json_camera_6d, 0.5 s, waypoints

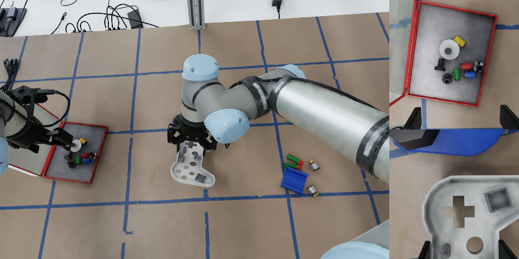R -10 66 802, -8 63 77, 99 17 -4, 74. L -386 53 736, 5 41 91, 100 -6 -3, 87. Camera 823, -6 -41 -91
{"right": {"position": [-0.010, 0.066, 0.802], "rotation": [0.151, -0.759, 0.633, 0.985, 0.166, -0.036], "gripper": 0.074}, "left": {"position": [-0.386, 0.053, 0.736], "rotation": [-0.043, -0.908, 0.417, 0.998, -0.062, -0.032], "gripper": 0.087}}

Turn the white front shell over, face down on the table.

{"right": {"position": [-0.010, 0.114, 0.821], "rotation": [-0.034, -0.967, 0.251, 0.998, -0.046, -0.041], "gripper": 0.033}, "left": {"position": [-0.386, 0.053, 0.736], "rotation": [-0.043, -0.908, 0.416, 0.998, -0.062, -0.031], "gripper": 0.088}}
